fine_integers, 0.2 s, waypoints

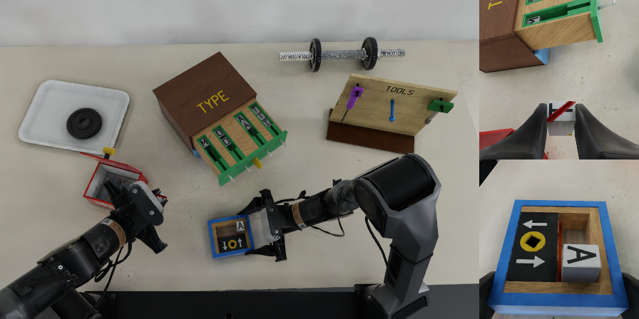R 162 -31 20, -14 81 -57, 99 16 0, 88. L 209 155 160, 63 -38 -68, -74 -56 -37, 22. Camera -1 -4 865, 38 -2 -92, -3 -100 1
16196,-3136,2024,-14820,-17474,-7737,8809,20914,15499,15982,24678,-14705,12633,2173

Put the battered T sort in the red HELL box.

16169,-3826,967,-15076,-17823,-7463,7604,22049,18798,17705,26873,-12744,11260,1174
